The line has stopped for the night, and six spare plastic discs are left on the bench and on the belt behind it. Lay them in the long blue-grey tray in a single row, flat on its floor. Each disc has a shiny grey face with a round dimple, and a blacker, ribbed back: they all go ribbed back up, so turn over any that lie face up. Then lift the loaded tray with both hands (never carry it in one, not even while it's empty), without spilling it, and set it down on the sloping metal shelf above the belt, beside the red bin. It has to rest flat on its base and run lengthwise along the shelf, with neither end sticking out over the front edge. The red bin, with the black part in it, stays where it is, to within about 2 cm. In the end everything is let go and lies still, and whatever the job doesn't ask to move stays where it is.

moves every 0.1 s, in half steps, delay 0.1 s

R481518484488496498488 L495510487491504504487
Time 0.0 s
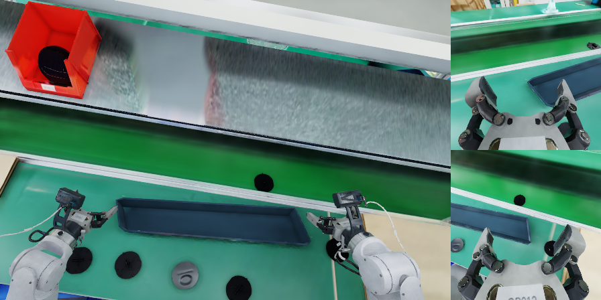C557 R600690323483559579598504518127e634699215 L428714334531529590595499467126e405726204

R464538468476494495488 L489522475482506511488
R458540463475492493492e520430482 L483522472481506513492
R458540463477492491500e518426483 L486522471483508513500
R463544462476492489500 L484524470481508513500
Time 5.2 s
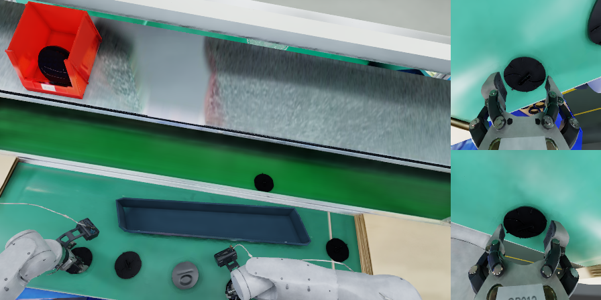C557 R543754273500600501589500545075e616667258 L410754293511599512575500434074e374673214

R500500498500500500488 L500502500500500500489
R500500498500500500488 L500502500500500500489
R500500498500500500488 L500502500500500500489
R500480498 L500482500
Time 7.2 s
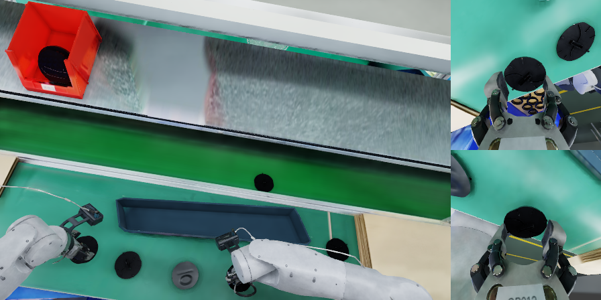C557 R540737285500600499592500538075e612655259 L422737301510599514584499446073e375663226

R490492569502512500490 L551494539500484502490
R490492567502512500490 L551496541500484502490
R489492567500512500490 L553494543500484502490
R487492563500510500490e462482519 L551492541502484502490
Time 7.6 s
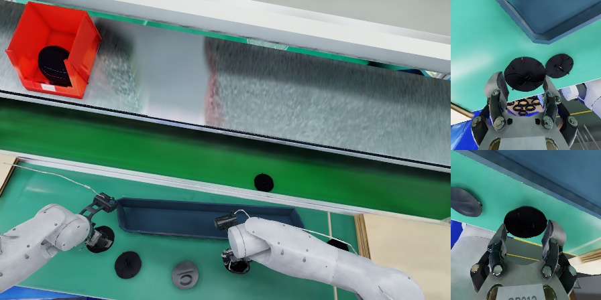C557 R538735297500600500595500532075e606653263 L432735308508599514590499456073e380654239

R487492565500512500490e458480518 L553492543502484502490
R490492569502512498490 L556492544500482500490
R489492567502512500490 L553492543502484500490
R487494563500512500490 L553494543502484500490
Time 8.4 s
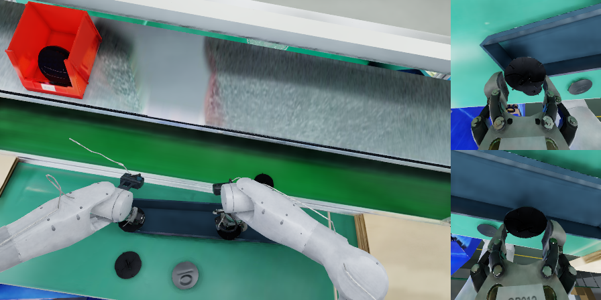C557 R532733321500600500599500517075e590652271 L453733325503599516598500482073e396646263

R497544534500506500490 L534538525500490500490
R499568516 L519562516500494500490e532512533
R501568506 L507568506e527510526
R500560502 L500562502
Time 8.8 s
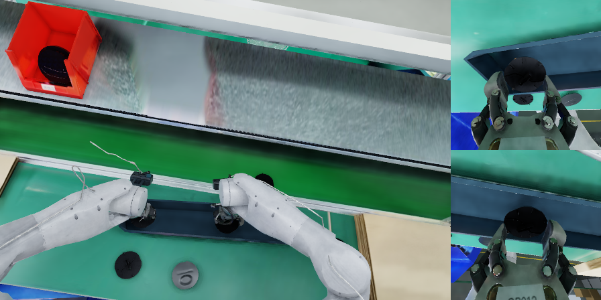C557 R532743326500600500599500515075e586656274 L458742328503599517599499487073e402648269

R500554502 L498560502
R500548498 L500552498
R500536498 L500540498e520498514
R502520500500502500514 L500520500500500500514e516490509
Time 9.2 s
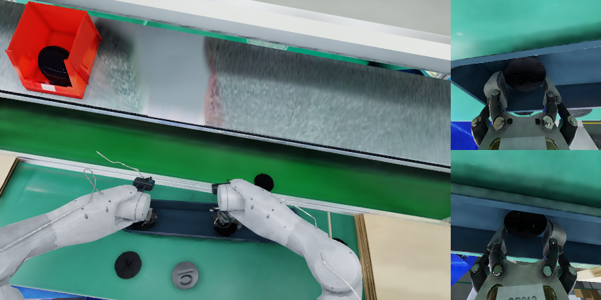C557 R531752326500600500599500515075e585661275 L459752328503599516599499487073e405651272

R502508502500502500512 L493506503502500502513
R502502502500502500509 L497500504502500500510
hold
hold
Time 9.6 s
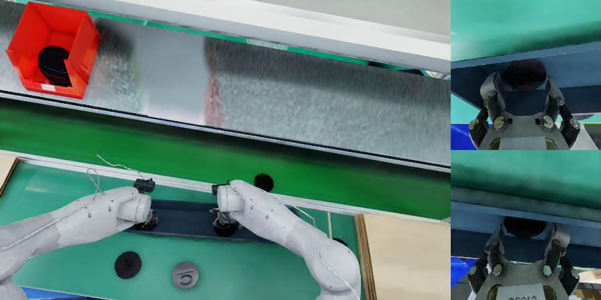C557 R532753326500600500599500514086e585661275 L458753328502599517599500487085e406649272

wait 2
R500456500 L500472502
R500410500 L500446500
R524396501504496501518 L504430503
R550408496504492501518 L506432499e501458484
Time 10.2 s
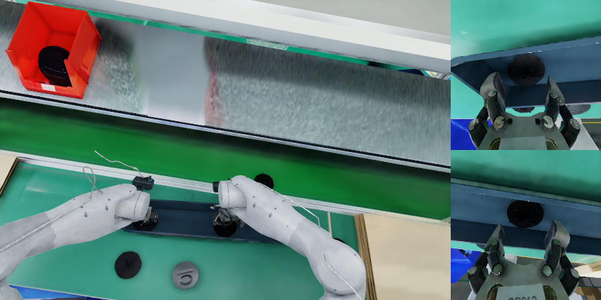C557 R533740326499600499599501515092e588656273 L458745328502599517599500487085e405646271

R567446489500492498512 L514450491498504500528e506464489
R572474488500492498500 L516468483498506502528
R573492484500492500500 L519478475498506502518
R573494484500492500500 L524484470498508502500
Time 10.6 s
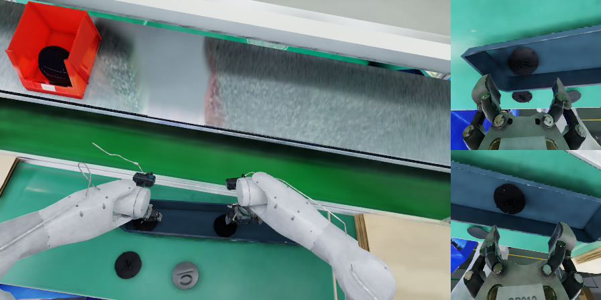C557 R547733324500600500598500520104e597650267 L460737325502599516599500485113e406640269

R573496484500492500500e544484466 L531490467498510502500
R573498484500492500500e540484465 L534494464496510501500
R574498486500492498500 L532494464496510501500
R574500486500492498500 L531494466496510501500
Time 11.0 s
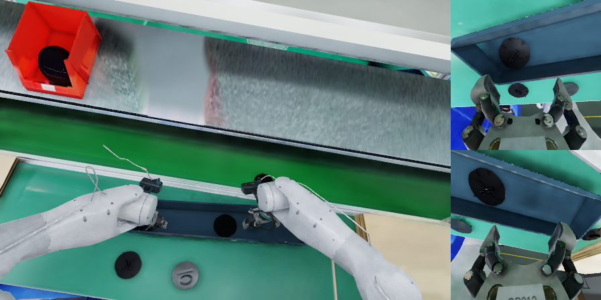C557 R562733321500600500596500527104e606648260 L466735319502599513598501478113e407638269

R573498484500492500500 L531496466496510501500
R573498484500492500500 L531496466496510501500
R573498484500492500500 L532496464496510501500
R573500484500492500500 L531496466498510502500
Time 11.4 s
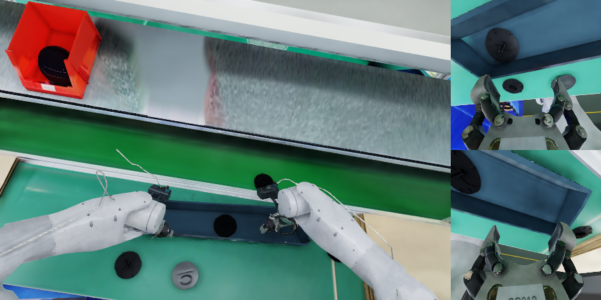C557 R578733318500600500594500533104e615648252 L473735311502599510596501471113e410636270

R573500484500492500500 L530498463498510502500e522482502
R571498484500494500500e526494464 L531502466496510501500e524480505
R573498484500494500500e521492466 L527504467498510502500
R574498486500492498500 L527508467498510502500
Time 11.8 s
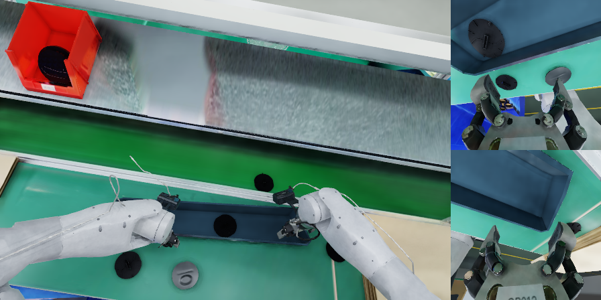C557 R591733315499600500592501538104e620649246 L478735305502600508594501466113e414635271

R574498486500492498500 L530512463496510501500
R574498486500494500500 L529516465496510501500
R574498486500494500500 L529518465496510501500
R574498486500494500500 L529520465496510501500e535492511
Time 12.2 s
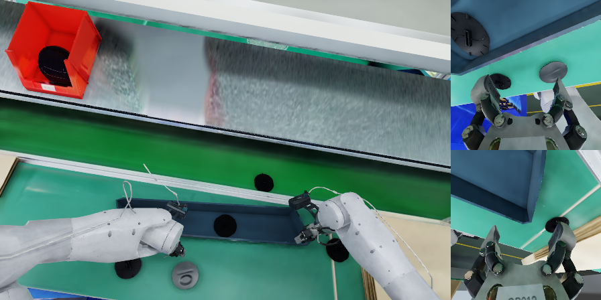C557 R605733312500600500590500544104e625650239 L483737299502600506592501460113e418635273

R572498486500494500500e511498474 L528520465496510501500e536490511
R574504486500494500500e509496475 L523518468497510504500
R576508487500492498500 L525518468496510501500
R574510486500492500500 L527520467496510501500
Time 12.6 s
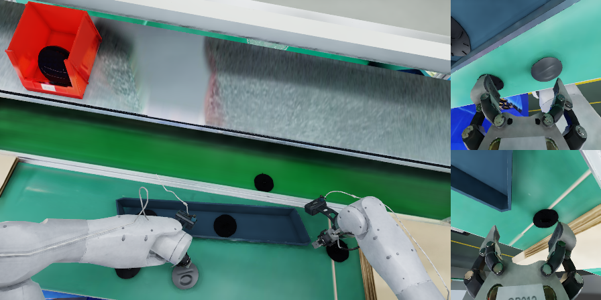C557 R620734309500600499587500549104e628652235 L489741293501600504589501454113e424634276

R561524490500494500500 L527520467496510501500
R551536492500496500500 L527518467496508501500e539496510
R537540489500496500500 L522514472496506501500e536490505
R531534490500496500500e500500502 L514510482500508502500
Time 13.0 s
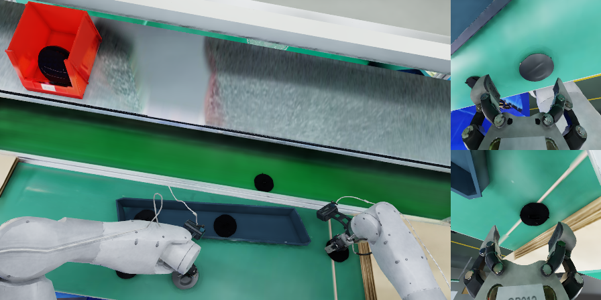C557 R631741308500600500584500554104e630654233 L494745286500600501586500449113e430635278

R518520493e495490505 L508508489
R519514496 L509506487
R516514499500498500500 L509506485498504502500
R515516497 L511506486e525490499
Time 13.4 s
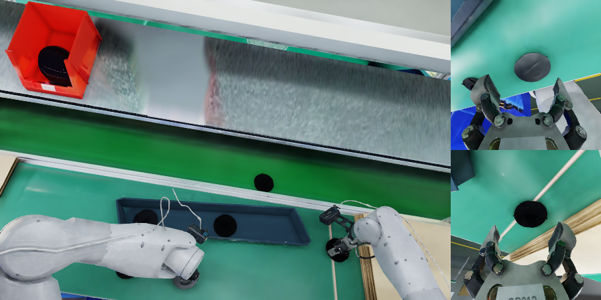C557 R634744307500600500584500555104e630655233 L496746284500600500585500447113e433634278

R513514496500498500500 L508506489e523488496
R511512496 L505504497
R509510496498498500500 L503504495498502500500
R509510496 L506504493
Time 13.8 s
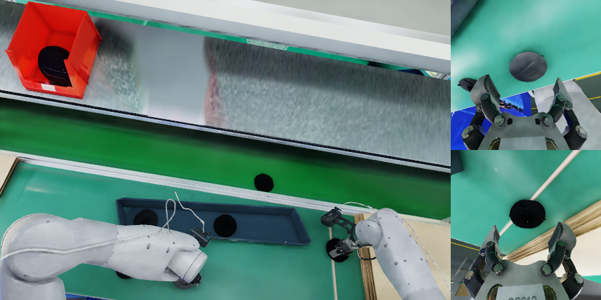C557 R636746307500600500583500556104e630656233 L497746283500600500584500446113e436633278

R509510498 L506506493
R506508499 L505504495500502502500e519490498
R504504499 L503502496e515488495
hold
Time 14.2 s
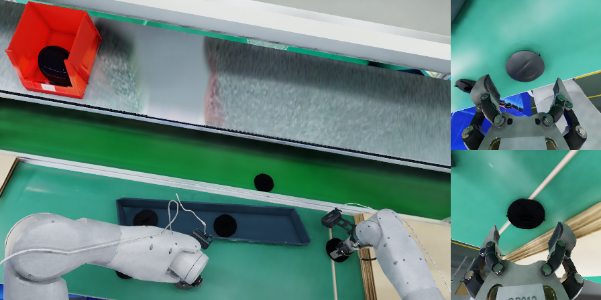C557 R637747306500600499583500556104e630656234 L498747282499600500584500445113e438633278

hold
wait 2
R500514500502498500500 L502514500
R498528500 L504528503
R495532495 L502532498498500498500
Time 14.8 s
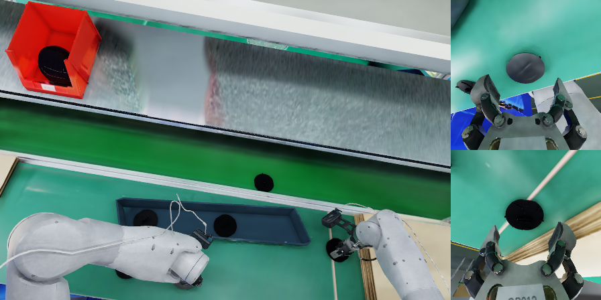C557 R637749307500600501583500556104e630657234 L498750282500600500584500445113e439634279

R496528497 L500530498
R498520498 L498522498
R500514500 L498516500e514502503
R500506502500500500460 L500508500500500500460e512496500
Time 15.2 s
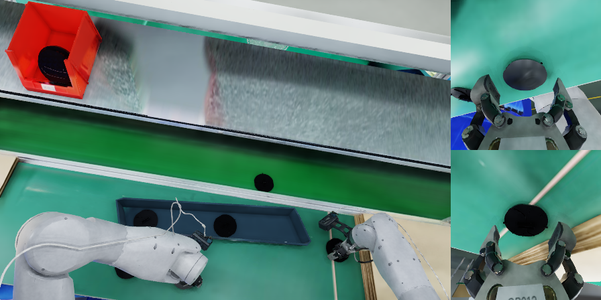C557 R637754306500600500582500557104e630658235 L498754282501600499584499445113e440637280

R500502502500500498460 L498502502500500502460
R500498502500500498470 L500500500500500500461
R496498501500500500487 L500500500500500500480
R496498501500500500487 L500500498500500500489
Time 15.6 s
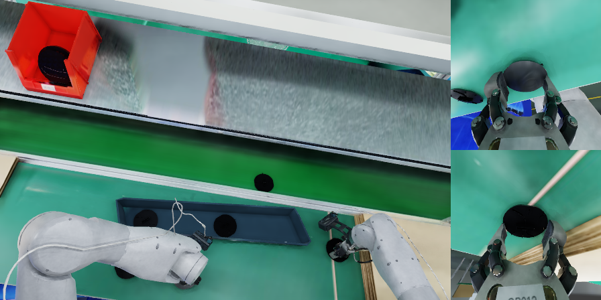C557 R637754306500600500583500556076e630658235 L498754282501600500584499445073e441636280

R498498502500500500487 L500500498500500500489
L500500498500500500489
R500480500 L500480498
R500462500 L500462500
R500428502 L501426504
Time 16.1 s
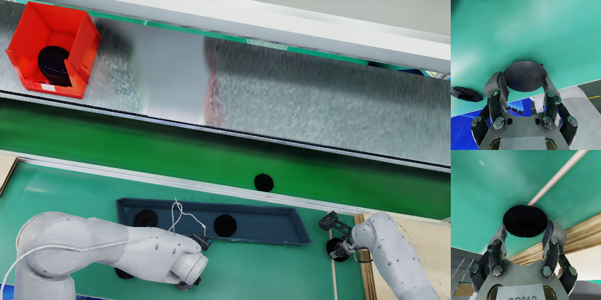C557 R637749306501600499583500556076e630657233 L498749282500600499584499445073e439632278

R500406500 L502402502
R501436506e504490482 L505432505
R501478504e504502493 L505476505
hold
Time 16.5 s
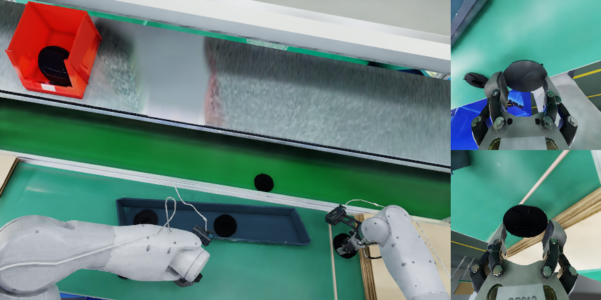C557 R637738306500600500583500556076e630654231 L498739282501600500584499445073e436626274

hold
hold
R472498509500506500490 L502492502502504492490
R443494517500512500490 L505486505505508485490
R433492519500512500490 L504484509507506483490
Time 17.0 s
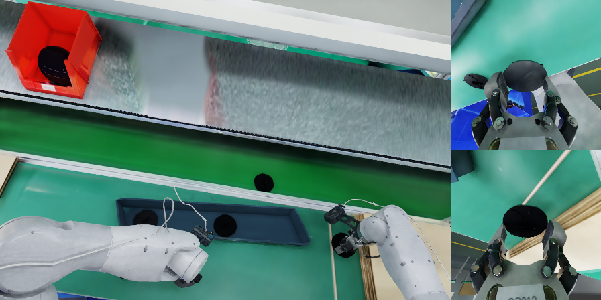C557 R632738308500600501585499552076e629654232 L499737283506600501582496443073e433626273

R435494520500512500490 L503486507507506483490
R431494521500512502490 L503484507507506483490
R435494520500512502490 L503486505505506485490
R435494520500512500490e471472531 L505486507506506483490
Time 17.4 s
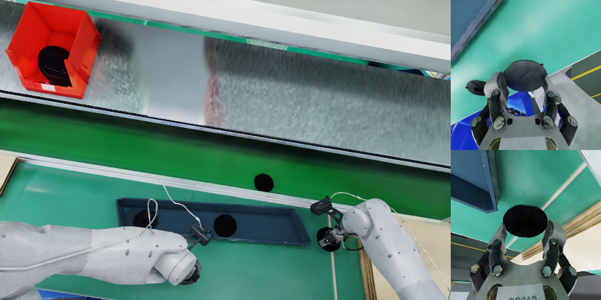C557 R619736312500600500590500543076e626650237 L500734284518598505578489438073e425626270

R431494521500514500490e467472534 L503484507508506481490
R437492518498512498490 L501484506507506483490
R437494520498512500490 L503486505505506485490
R433494521500512500490 L505484507506506483490
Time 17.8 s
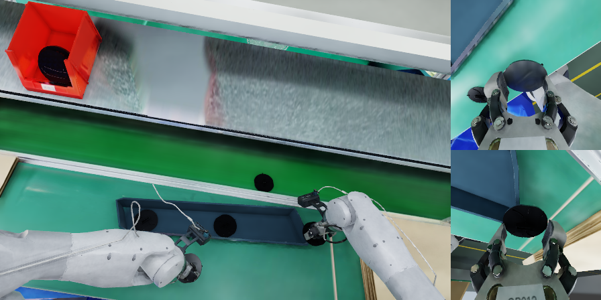C557 R604734317500600500595500532076e619645244 L501730285532594509572481433073e416627267

R437494520500512500490 L503484507506506483490
R434494521500512500490 L503486507507506483490
R430494523500514500490 L505486507507506483490
R434494523502514500490 L503486505506506483490
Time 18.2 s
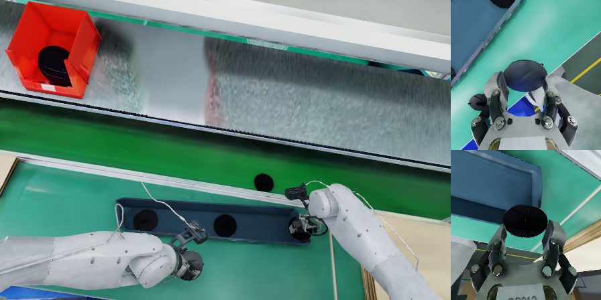C557 R591733320500600500598500521076e613644250 L503727286544589511566476428073e409629264

R441504521500512500490 L505482507506508479490
R445512520500512500490 L504478509509510475490
R463540513500508500490 L502480509509508477490
R480562508 L503484507506506481490
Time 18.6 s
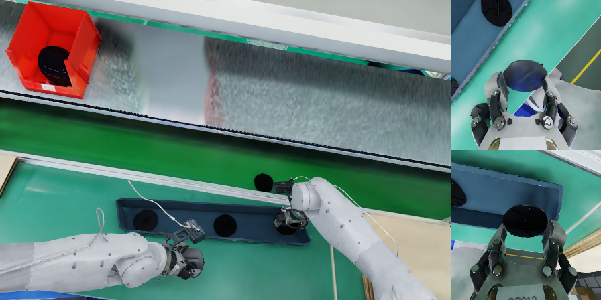C557 R582736324500600501599500515076e609644255 L504723288557581513557472423073e402632260

R489566502498504500490 L503486505505504485490
R494562501 L505484507506506481490
R498560500 L507480507507510475490
R500550498e508534510 L504480509507508475490
